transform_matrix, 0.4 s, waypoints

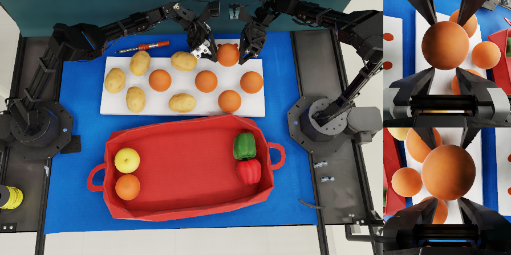R 219 -207 95, -37 43 -82, 88 -12 -46, 34. L 231 -125 94, -40 -66 -64, -89 10 45, 35. Camera -300 -30 977, 30 -1 -95, -2 -100 0
right matrix: 0.297 0.879 -0.374 0.219 0.897 -0.122 0.425 -0.207 0.328 -0.461 -0.824 0.095; gripper: 0.034
left matrix: 0.235 -0.887 -0.398 0.231 -0.744 0.100 -0.661 -0.125 0.626 0.451 -0.636 0.094; gripper: 0.035

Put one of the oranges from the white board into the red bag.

right matrix: 0.301 0.893 -0.334 0.196 0.887 -0.134 0.442 -0.198 0.350 -0.429 -0.832 0.145
left matrix: 0.193 -0.899 -0.394 0.206 -0.739 0.131 -0.661 -0.125 0.645 0.418 -0.639 0.149; gripper: 0.034
